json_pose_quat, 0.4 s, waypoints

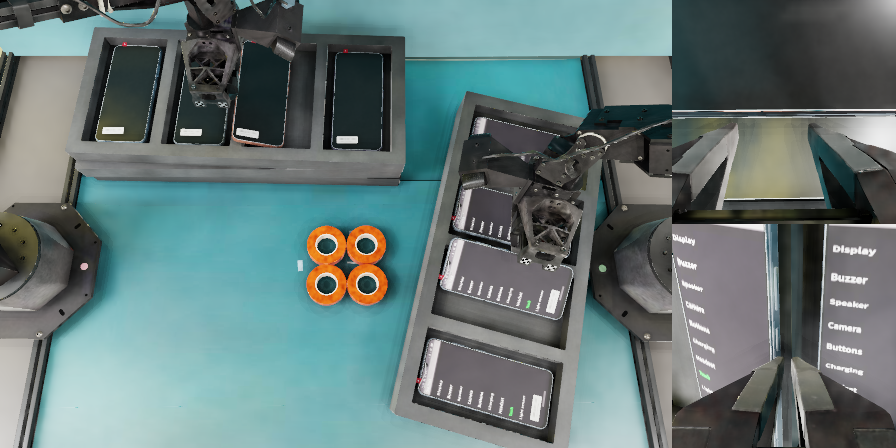R 24 -240 77, -32 10 -94, 91 -25 -33, 3. L 259 170 108, -2 1 -100, -100 3 2, 38. Camera -136 5 694, 29 1 -96, 0 -100 -1
{"right": {"position": [0.024, -0.240, 0.077], "rotation": [0.137, -0.783, -0.599, 0.100], "gripper": 0.003}, "left": {"position": [0.259, 0.170, 0.108], "rotation": [0.002, 0.696, -0.718, -0.009], "gripper": 0.038}}

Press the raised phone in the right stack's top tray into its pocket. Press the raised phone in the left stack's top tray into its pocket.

{"right": {"position": [0.008, -0.236, 0.075], "rotation": [0.137, -0.783, -0.599, 0.099]}, "left": {"position": [0.259, 0.152, 0.110], "rotation": [0.003, 0.700, -0.714, -0.002]}}
